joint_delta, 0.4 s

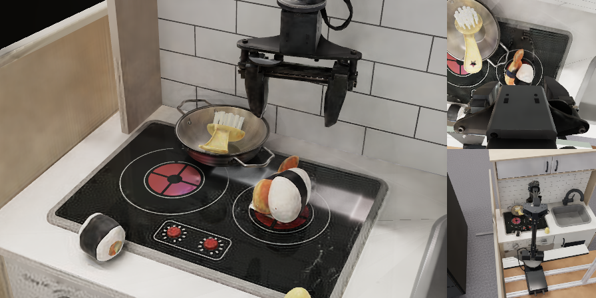R joints -13 11 6 2 73 -25, 326 -75 106, 1 0 -100, 19 -98 1, 55. Camera -145 -231 399, 74 35 -57, 43 -90 0

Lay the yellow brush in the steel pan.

done
